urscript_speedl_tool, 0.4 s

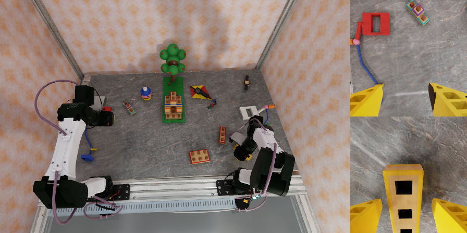R 349 933 355, 1 100 0, 70 -1 71, 61. L -316 734 429, 1 91 42, 100 0 -1, 55. Camera 956, 0 85 52, 100 0 0

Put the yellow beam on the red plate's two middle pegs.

speedl(in_tool([0.000, 0.001, 0.001, 0.00, 0.00, 0.00]), a=5) # right
rq_move(88) # right
speedl(in_tool([0.000, 0.000, 0.000, 0.00, 0.00, 0.00]), a=5) # left
rq_move(105) # left
